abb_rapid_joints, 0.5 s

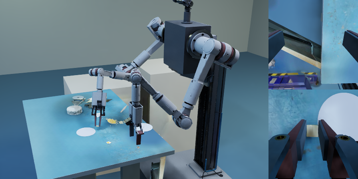R joints 141 -92 -121 -64 38 87 -50, 566 -5 39, 20 39 -90, 98 -17 14, 17. L joints -115 -85 102 -112 -13 134 -20, 478 408 127, 2 0 -100, 3 -100 0, 78. Camera 945 1676 883, -32 -88 -34, -94 34 0
T_ROB_R: MoveAbsJ [140.9,-91.6,-120.8,-63.9,37.8,87.4,-49.6], vmax, fine, tool0;
T_ROB_R: g_MoveTo 17.1;
T_ROB_L: MoveAbsJ [-114.5,-85.4,101.9,-112.4,-12.6,134.1,-19.7], vmax, fine, tool0;
T_ROB_L: g_MoveTo 78.2;

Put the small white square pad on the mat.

T_ROB_R: MoveAbsJ [141.6,-94.0,-137.6,-67.0,43.0,72.1,-23.4], vmax, fine, tool0;
T_ROB_R: g_MoveTo 14.5;
